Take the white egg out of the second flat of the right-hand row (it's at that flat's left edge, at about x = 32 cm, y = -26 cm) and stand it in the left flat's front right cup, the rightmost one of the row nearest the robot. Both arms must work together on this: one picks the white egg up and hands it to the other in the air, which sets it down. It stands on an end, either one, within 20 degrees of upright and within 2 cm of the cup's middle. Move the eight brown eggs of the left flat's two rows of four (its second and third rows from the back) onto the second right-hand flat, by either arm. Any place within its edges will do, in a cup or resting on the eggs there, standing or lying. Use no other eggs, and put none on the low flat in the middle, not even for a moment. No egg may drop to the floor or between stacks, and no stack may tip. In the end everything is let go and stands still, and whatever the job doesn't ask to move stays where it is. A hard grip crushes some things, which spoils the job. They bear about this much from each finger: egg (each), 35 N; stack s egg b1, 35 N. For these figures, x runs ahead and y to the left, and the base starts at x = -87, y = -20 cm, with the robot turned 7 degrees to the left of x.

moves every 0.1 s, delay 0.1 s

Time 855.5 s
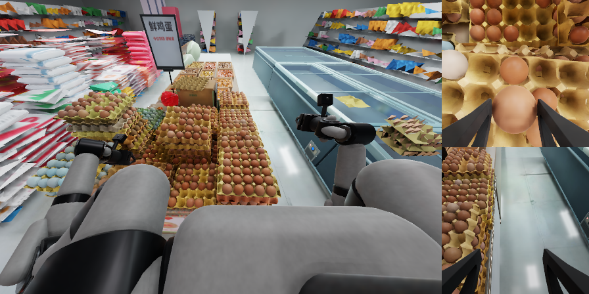C546 R597584371507541591600500492060e587604260 L386631347501587550600501496044e422587249

L526479516506502498500
L526477518507501499500
L525477518507501499500
L526477519507502499500
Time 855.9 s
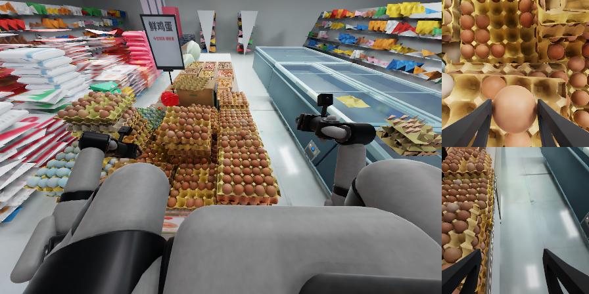C546 R597584371507541591600500492060e587604260 L396623353503583556600500494044e424589250

L526477518507502499500
L528478518507502499500
L528480518507502499500
L529480517506502498500
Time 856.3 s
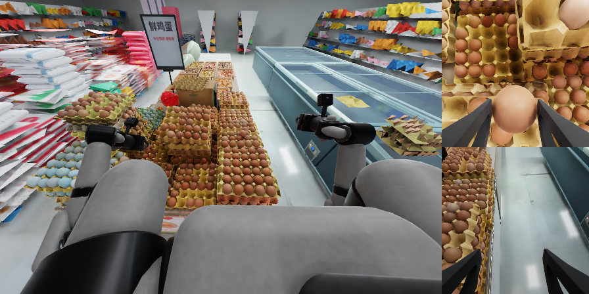C546 R597584371507541591600500492060e587604260 L405615359505577563600500492044e427591253

L529481516506501498500
L530481517506502499500
L532482517506502499500
L531483516506502499500
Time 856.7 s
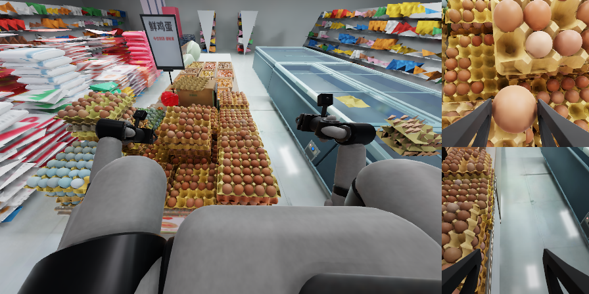C546 R597584371507541591600500492060e587604260 L417608366508572569599500489044e431594258

L531483515505502499500e508503511
L531485514505502499500e508502512
L533485514505502499500
L534487514505502499500
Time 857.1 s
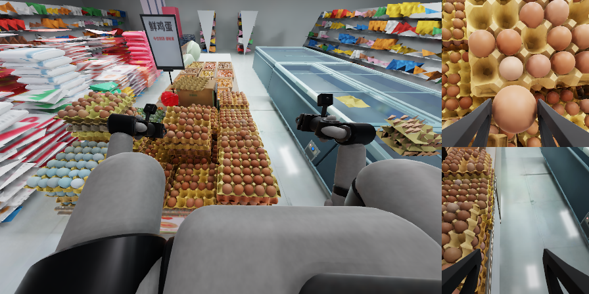C546 R597584371507541591600500492060e587604260 L429603371510568573599500487044e435595262

L534489513504502499500
L532489512504502500500
L533489512503502500500
L533490511503501499500
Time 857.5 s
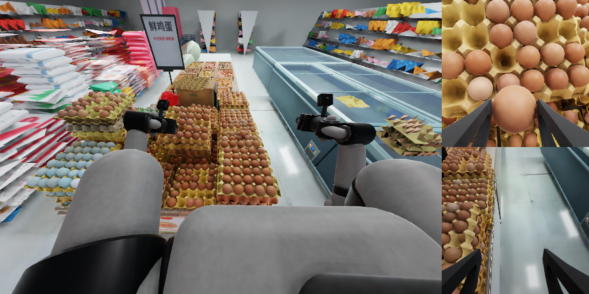C546 R597584371507541591600500492060e587604260 L443600376513564576599499484044e441598267

L534490511504501499500
L534492511503502499500e510500510
L534492511503502500500e508498511
L534490512504502499500
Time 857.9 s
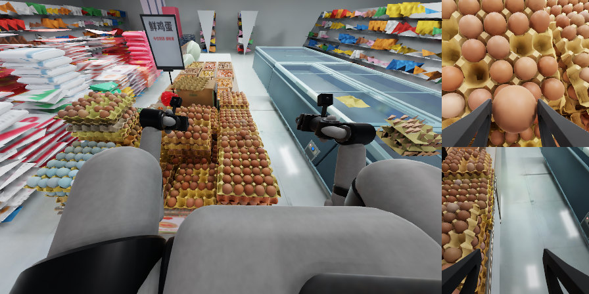C546 R597584371507541591600500492060e587604260 L457598380515562577598499482044e447599271

L534492512504502499500
L534493512503502499500
L532493512503502499500
L532493513504501499500
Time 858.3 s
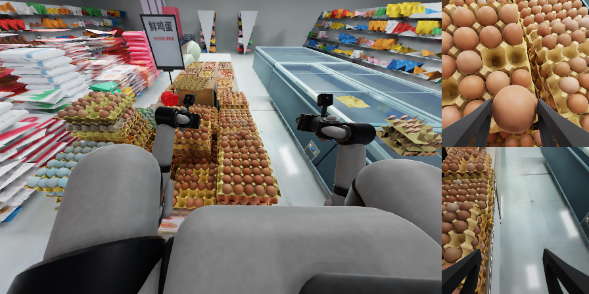C546 R597584371507541591600500492060e587604260 L471596384518559578598499478044e453599275

L533496513504501500500
L534499513503501500500
L532501514
L531503514502500499500
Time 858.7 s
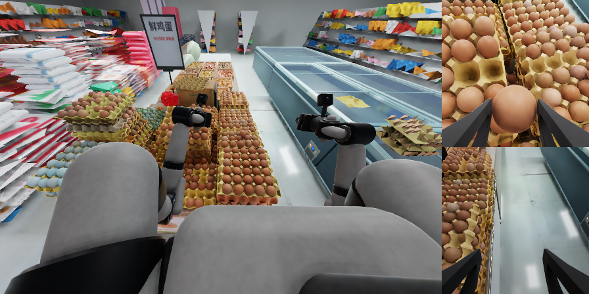C546 R597584371507541591600500492060e587604260 L484597388519557580597500476044e460599279

L531507514
L530509514
L528513514
L527513514e525502503
